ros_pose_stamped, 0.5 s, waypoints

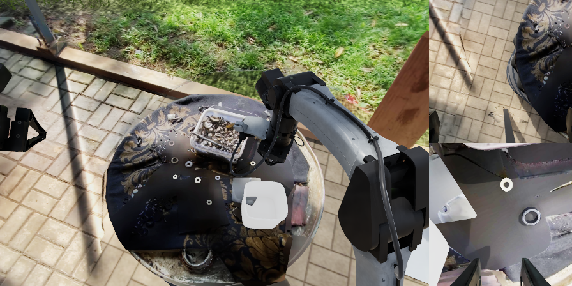R 396 -143 85, 1 1 -100, 93 -37 1, 32. L 275 351 306, 49 0 -87, 0 -100 0, 98. Camera 19 -24 696, 55 4 -83, 8 -100 0
right_pose: {position: {x: 0.3962, y: -0.1434, z: 0.0849}, orientation: {x: -0.829, y: -0.560, z: -0.006, w: 0.000}}
right_gripper: {position: 0.0316}
left_pose: {position: {x: 0.2749, y: 0.3506, z: 0.3062}, orientation: {x: 0.968, y: 0.001, z: 0.251, w: 0.001}}
left_gripper: {position: 0.0982}

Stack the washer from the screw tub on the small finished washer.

right_pose: {position: {x: 0.4048, y: -0.1189, z: 0.0480}, orientation: {x: -0.812, y: -0.583, z: 0.006, w: -0.001}}
right_gripper: {position: 0.0326}
left_pose: {position: {x: 0.2750, y: 0.3506, z: 0.3063}, orientation: {x: 0.968, y: 0.001, z: 0.251, w: 0.001}}
